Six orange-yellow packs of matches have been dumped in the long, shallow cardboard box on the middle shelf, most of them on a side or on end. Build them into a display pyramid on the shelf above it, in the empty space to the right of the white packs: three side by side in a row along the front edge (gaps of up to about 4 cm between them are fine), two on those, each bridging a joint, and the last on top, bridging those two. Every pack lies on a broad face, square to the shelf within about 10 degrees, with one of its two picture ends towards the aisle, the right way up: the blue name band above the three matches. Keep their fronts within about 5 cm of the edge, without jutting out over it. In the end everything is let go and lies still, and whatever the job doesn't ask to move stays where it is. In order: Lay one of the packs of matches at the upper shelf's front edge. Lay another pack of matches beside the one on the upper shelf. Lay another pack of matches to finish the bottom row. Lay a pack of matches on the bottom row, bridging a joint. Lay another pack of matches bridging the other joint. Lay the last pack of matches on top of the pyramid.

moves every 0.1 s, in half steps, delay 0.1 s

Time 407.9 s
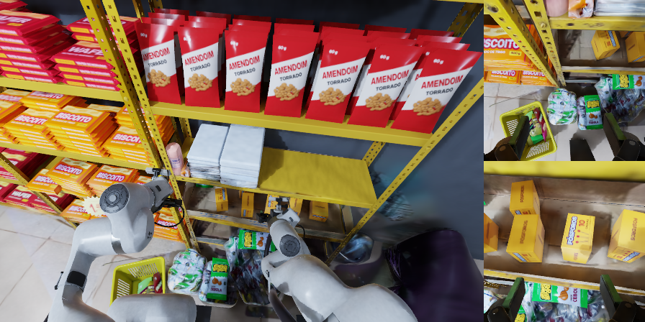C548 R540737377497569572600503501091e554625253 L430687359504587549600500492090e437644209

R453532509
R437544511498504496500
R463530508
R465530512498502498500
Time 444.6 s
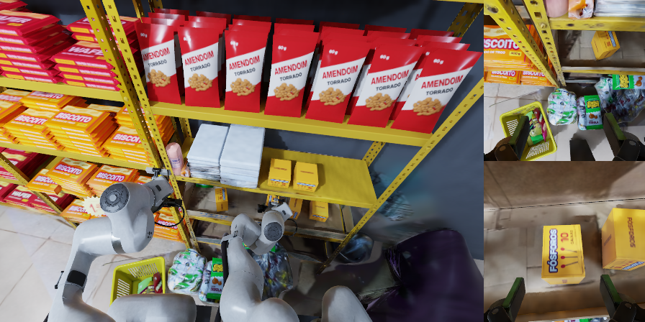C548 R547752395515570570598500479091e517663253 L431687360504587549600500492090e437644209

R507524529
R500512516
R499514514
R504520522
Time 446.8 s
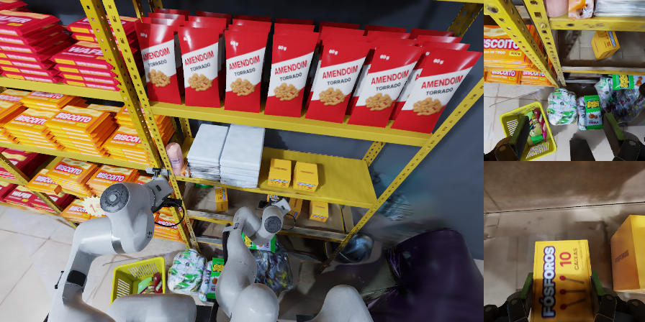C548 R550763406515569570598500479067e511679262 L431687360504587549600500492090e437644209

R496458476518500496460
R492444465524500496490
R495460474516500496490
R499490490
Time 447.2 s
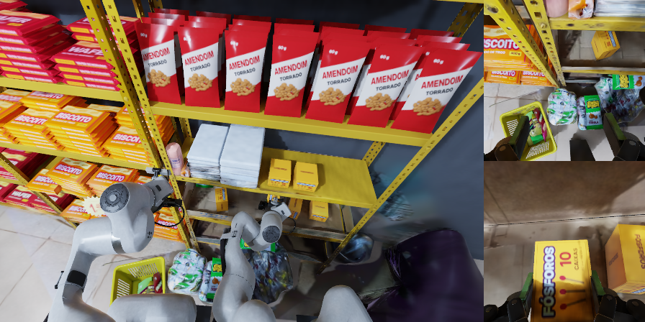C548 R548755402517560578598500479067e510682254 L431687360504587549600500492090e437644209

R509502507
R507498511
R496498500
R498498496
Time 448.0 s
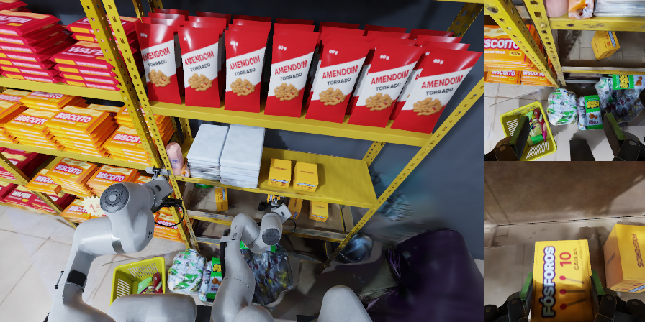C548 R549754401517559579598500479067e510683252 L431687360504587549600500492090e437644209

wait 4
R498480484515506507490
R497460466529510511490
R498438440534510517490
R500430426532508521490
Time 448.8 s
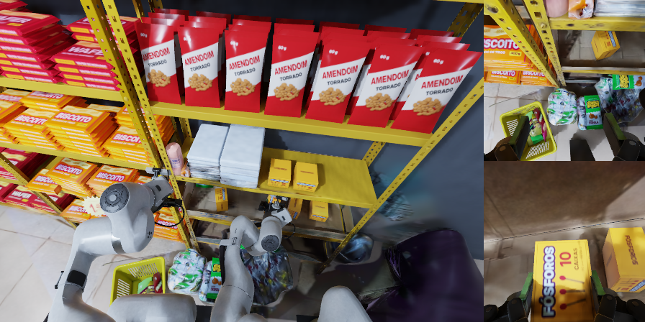C548 R548749398519550585596509474067e511687245 L431687360504587549600500492090e437644209

R510414425527506523490
R509412427523504524490
R506416421519504526490
R501420415517504528490e560466399
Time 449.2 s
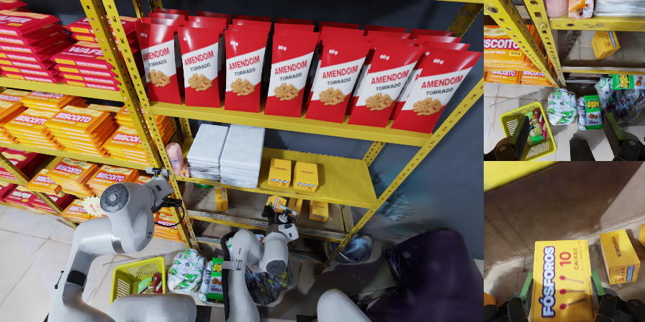C548 R550732383516536592591530472067e517688224 L431687360504587549600500492090e437644209

R495424412515506529490e571454404
R495424410515510529490
R497428414515514531490
R502428421515514531490
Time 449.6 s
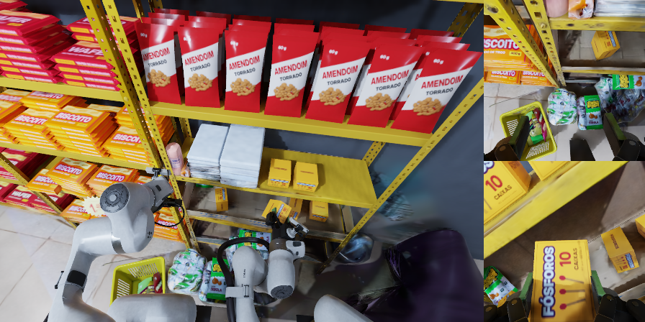C548 R549716365515528595580553472067e531679206 L431687360504587549600500492090e437644209

R515432434515516531490
R524434441515516529490
R540436456517518526490
R551436465519520526490
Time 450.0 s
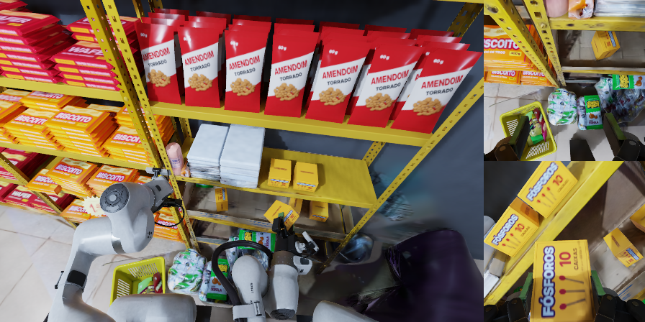C548 R552701352521520596563572471067e544670197 L431687360504587549600500492090e437644209

R564436479521520524490e519500488
R569434485522520522490e509504493
R578436494522520522490
R582438498522522522490
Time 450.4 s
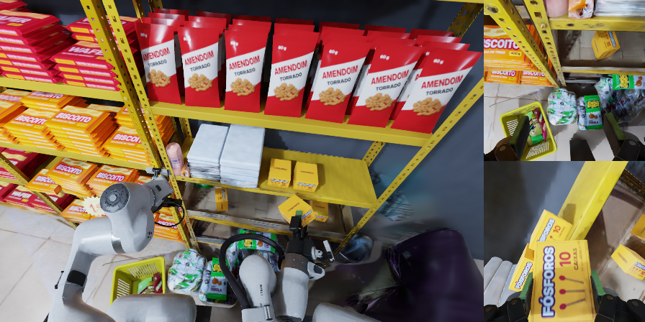C548 R566688347533511594544586474067e547670195 L431687360504587549600500492090e437644209

R585438509524522520490
R588446515524524518490
R578454518522522514490
R566464519517518512490
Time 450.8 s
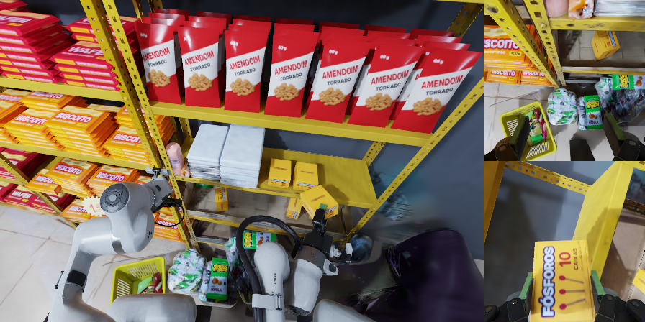C548 R584676349548501588528595484067e538676200 L431687360504587549600500492090e437644209

R548472517515514511490
R550478521515518513490
R555482531518524514490e431512592
R539488528513518509490
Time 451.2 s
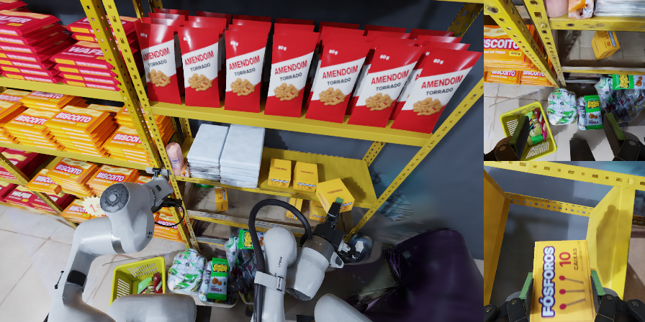C548 R596670352560496580517598492067e526680211 L431687360504587549600500492090e437644209

R526506538511520509490
R516522539512524515490
R508538543509528513490e465476608
R507544550505524512490
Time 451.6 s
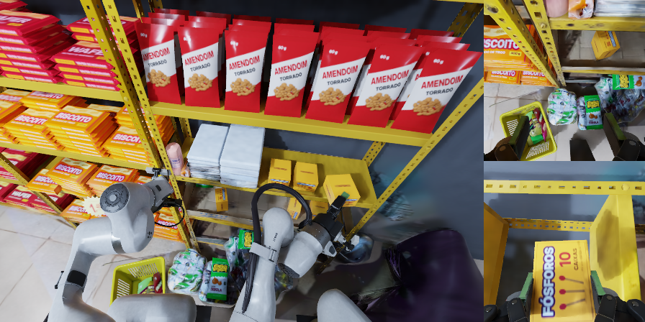C548 R602672359572496569508600498067e516680229 L431687360504587549600500492090e437644209

R496542537503514508490
R488532519503510506490
R493518509500506504490
R499518510
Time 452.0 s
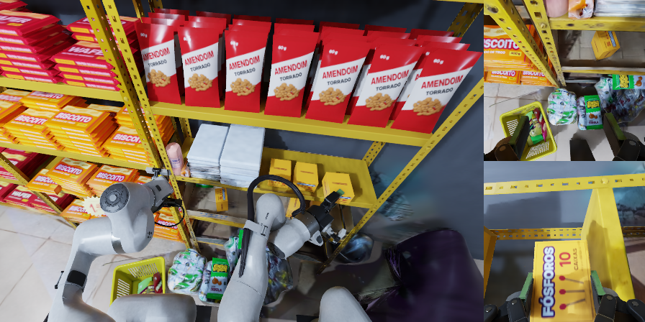C548 R602680366580498561502600500067e512677245 L431687360504587549600500492090e437644209

R501518510500502502490
R497522508e499494514
R497516506500502502490e499494514
R501514506
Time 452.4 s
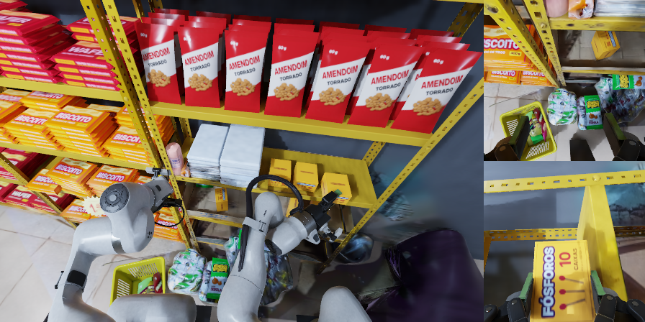C548 R601683368581499559501600500067e512677248 L431687360504587549600500492090e437644209

R501512506500502502490
R497512508
R498512504
R498506502
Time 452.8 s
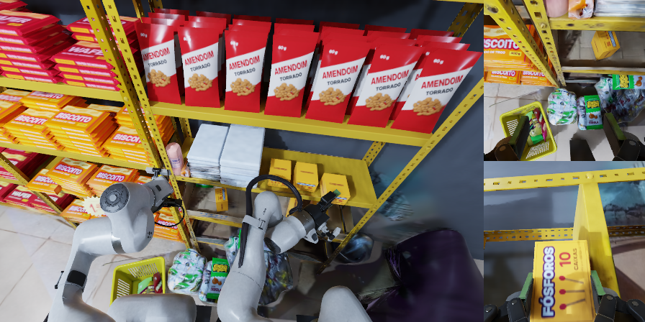C548 R601686369581500559500600499067e512677250 L431687360504587549600500492090e437644209

Re500494504
Re502492504
hold
hold
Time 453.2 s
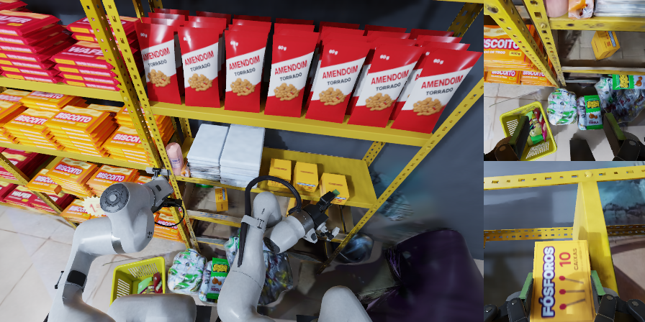C548 R601686370581500559500600500067e512677251 L431687360504587549600500492090e437644209

hold
R502500498500502500523
R500500500500502500523
R500500500500502500523
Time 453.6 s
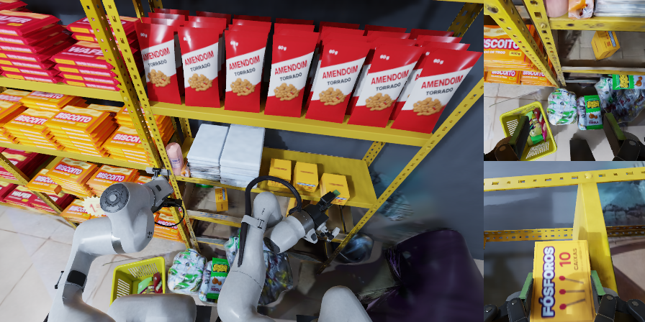C548 R601686369581500558500600500071e512677251 L431687360504587549600500492090e437644209

R498500502500500500516
R503500472500500500507
R504498445
R505476451
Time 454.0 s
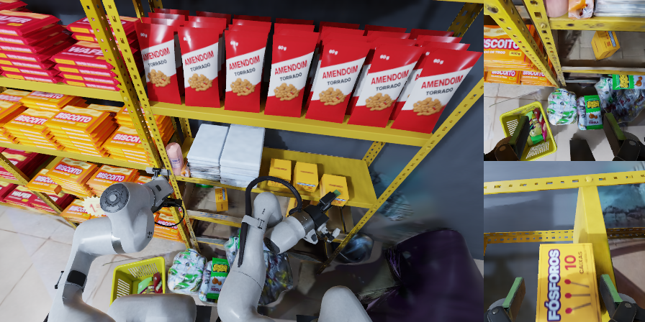C548 R602686367582500557501600500091e512676250 L431687360504587549600500492090e437644209

R504454479
R511446507
R513452513
R500474518
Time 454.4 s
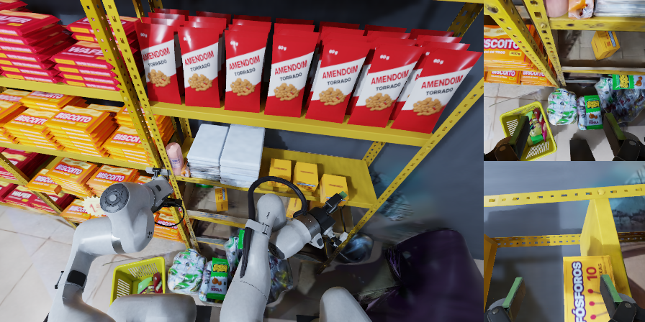C548 R604678362582500558500600500091e514672243 L431687360504587549600500492090e437644209

R498492518
R505502526
R508500535
R506498540
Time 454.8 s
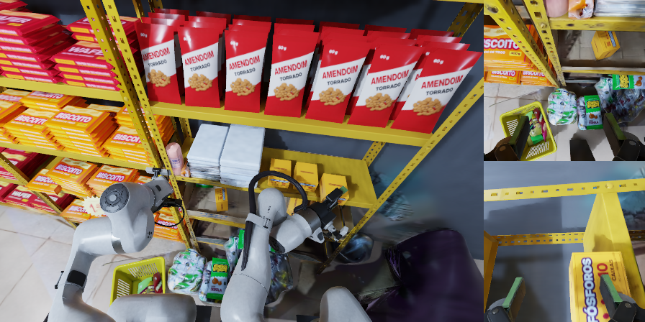C548 R604676367582500558500600500091e514670247 L431687360504587549600500492090e437644209

R503498534
R502498522
R500500518
R500500516
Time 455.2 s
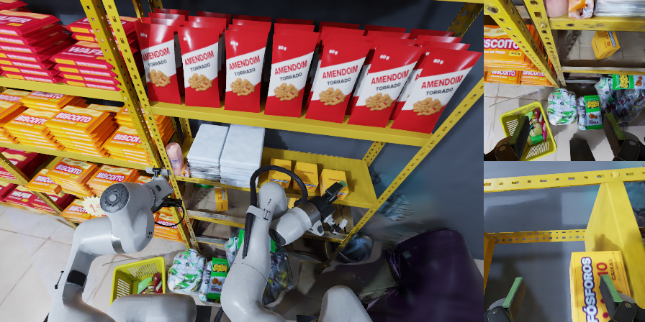C548 R605675372582500558500600500091e514670254 L431687360504587549600500492090e437644209

R502500518
R504500518
R501500514
R499500514
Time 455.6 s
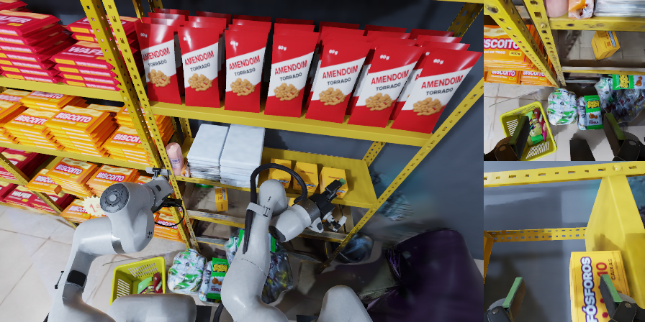C548 R605675375582500558500600500091e513670257 L430687360504587549600500492090e437644209

R499500514
R501500510
R503500506
hold
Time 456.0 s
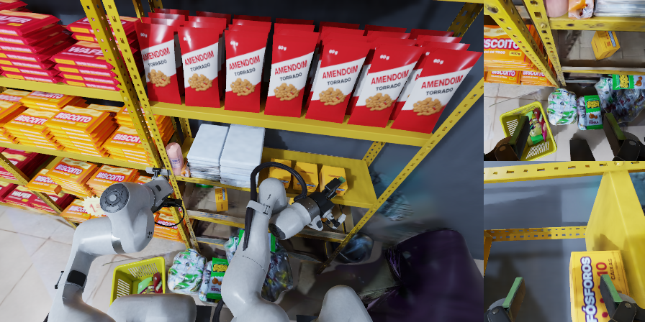C548 R605676377582500558500600500091e513671259 L430687360504587549600500492090e437644209

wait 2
R489514491489490493500
R482530480479480488500
R476542466474474485500
R474540464476476482500
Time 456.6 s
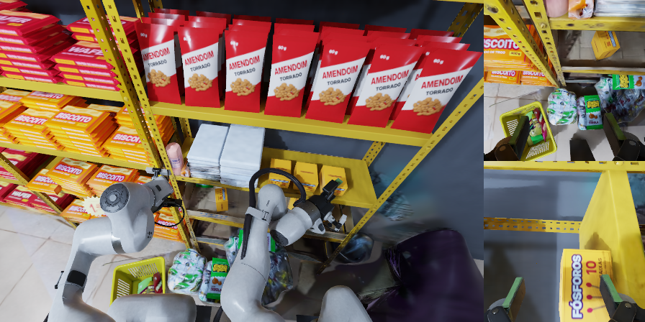C548 R603680375576502565506599489091e513672252 L430687360504587549600500492090e437644209

R475540472476478482500
R477542476476480482500
R475544476476480482500
R471546475476480480500
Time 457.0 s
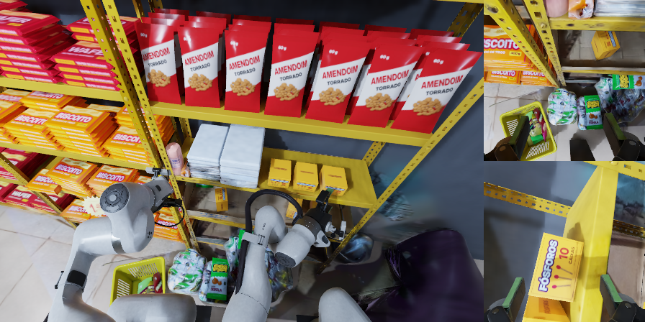C548 R598688371567505574520595475091e514677237 L430687360504587549600500492090e437644209

R470550481476480480500
R472550483476480480500
R473552487476480480500
R471552489476482478500
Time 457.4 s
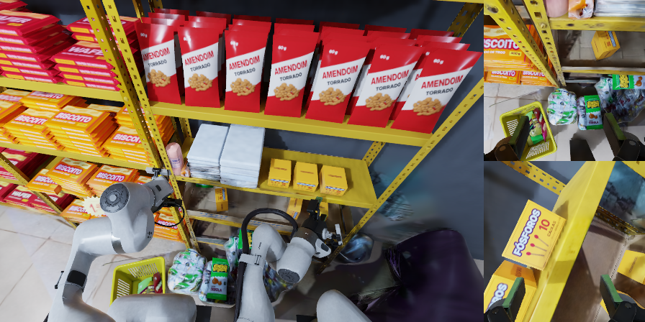C548 R591700366555512583540583462091e519681223 L430687360504587549600500492090e437644209

R471554495476482478500
R474556499476484480500
R480558504476484480500
R479556508476482480500
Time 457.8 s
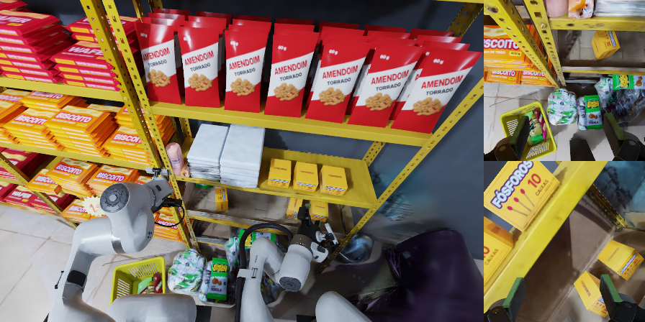C548 R584712366546521586557568454091e521684217 L430687360504587549600500492090e437644209

R482558516476482480500
R486558520476484478500
R489560527474484479500
R491562533474484481500
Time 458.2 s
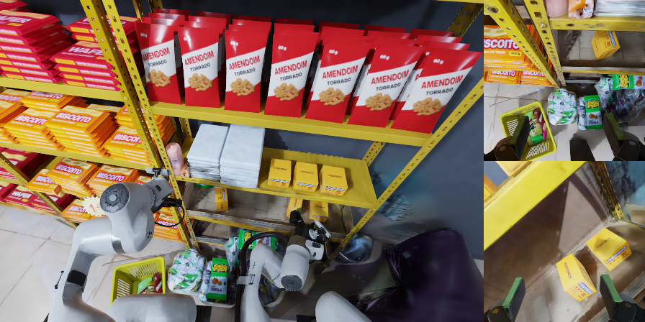C548 R580725369538531587572548451091e521691216 L430687360504587549600500492090e437644209

R496534522485490489500e484516524
R496532522487490489500e483510530
R491546529480486486500
R497538526485490491500
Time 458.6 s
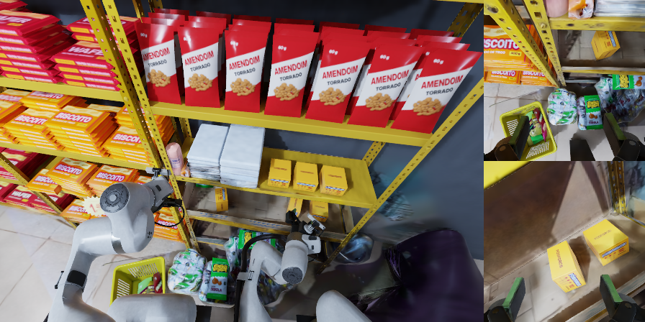C548 R578735374534540585581533452091e518697220 L430687360504587549600500492090e437644209

R503538528485492489500
R493550527478486486500e484506538
R494540523485488489500e482492540
R503538526487492491500
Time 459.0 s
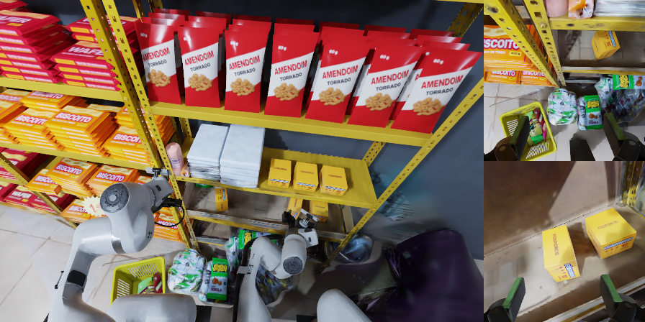C548 R577745379531549582587520456091e515701226 L430687360504587549600500492090e437644209

R494546521483488490500
R490546519483488490500
R501520512493494493500e491486529
R499518508493496495500e489470531
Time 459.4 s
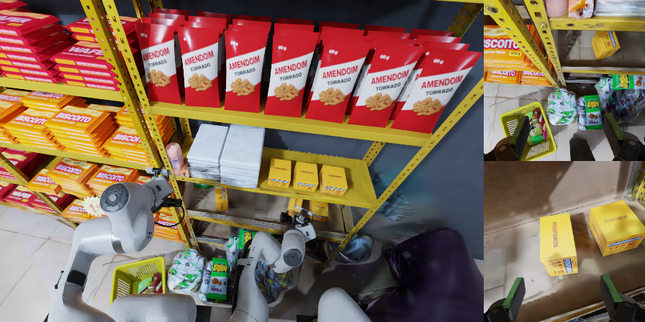C548 R577753383528556578591509460091e513701233 L430687360504587549600500492090e437644209

R495520507492494497500
R495522511492494497500
R501518508495494494500
R498514504495496494500e496484519
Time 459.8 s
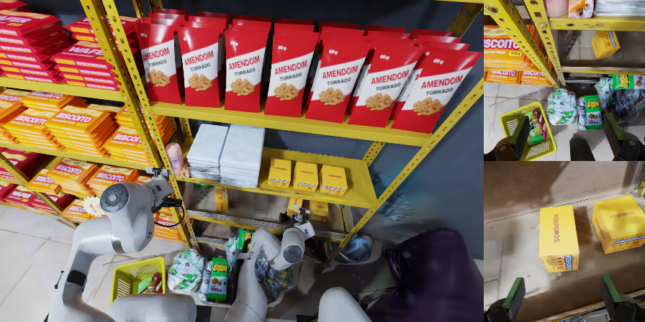C548 R576758384527559576593504463091e511698238 L430687360504587549600500492090e437644209

R496512504496496496500e494470523
R497510506
R501510508496496498500
R500512504496496496500
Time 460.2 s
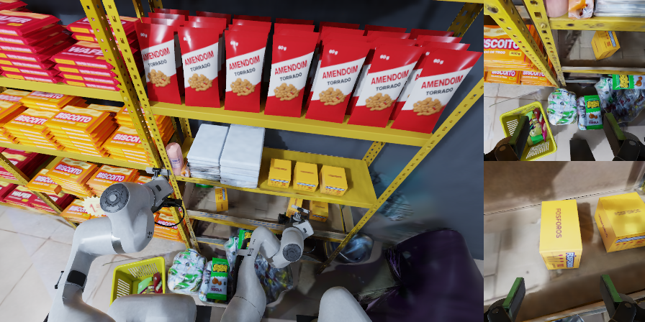C548 R576761385526562574594501466091e510695241 L430687360504587549600500492090e437644209

R498504502e499492508
Re499488508
hold
hold
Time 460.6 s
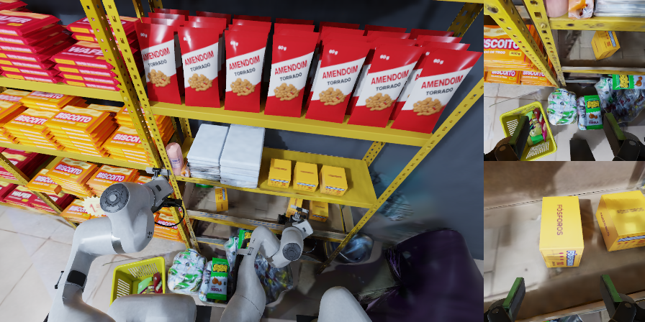C548 R575762385526563573594500467091e510695242 L430687360504587549600500492090e437644209

hold
hold
hold
hold
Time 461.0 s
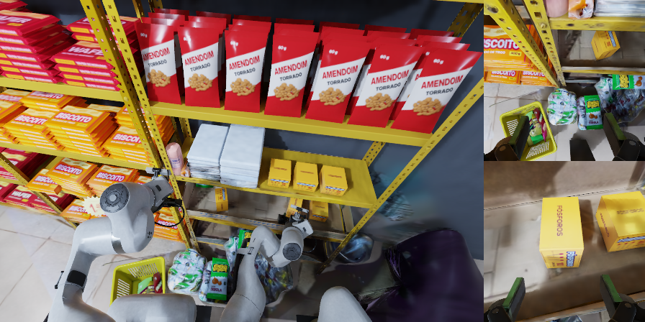C548 R576762385526562574594500467091e510695243 L430687360504587549600500492090e437644209

hold
R508518523
R514532541
R519542548
R511524529e495500549
